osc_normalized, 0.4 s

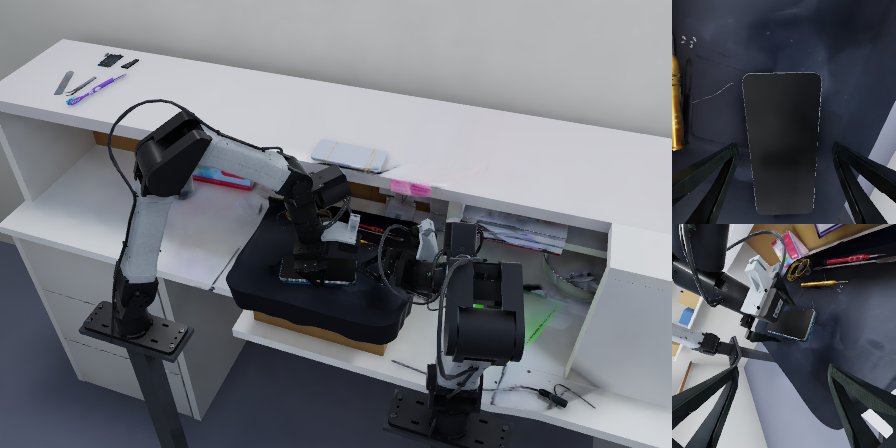R 219 -123 251, 24 86 -45, 51 -51 -69, 97. L 266 22 177, 5 -22 -97, -97 -26 1, 98. Camera -612 -325 1144, 70 25 -67, 34 -94 0

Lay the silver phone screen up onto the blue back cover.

[0.000, 0.000, 0.000, 0.000, 0.000, 0.000, -1.00, -0.061, 0.206, 0.292, 0.008, 0.011, -0.001, -1.00]
